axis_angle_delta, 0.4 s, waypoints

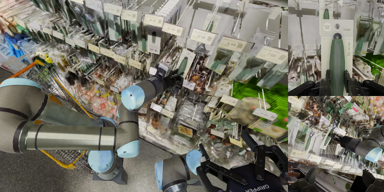R -41 -135 1504, 93 18 -33, -26 94 -23, 88. L 335 -119 1301, 69 -65 -31, -67 -74 5, 26. Camera -153 29 1822, 56 1 -83, 4 -100 1

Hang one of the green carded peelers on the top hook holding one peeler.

right position: 0.0 0.0 0.0
left position: -0.7 -4.3 3.9; rotation: -0.03 -0.42 0.90 14.0; gripper: 0.0
